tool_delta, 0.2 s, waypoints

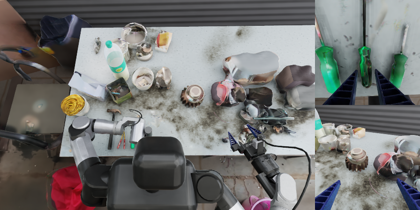R 403 912 189, -34 27 90, 93 -2 36, 103. L -105 1153 163, 0 100 -1, 100 0 1, 33. Camera 1171, -1 94 33, 100 1 0

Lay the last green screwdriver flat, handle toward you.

L498491460500500499501
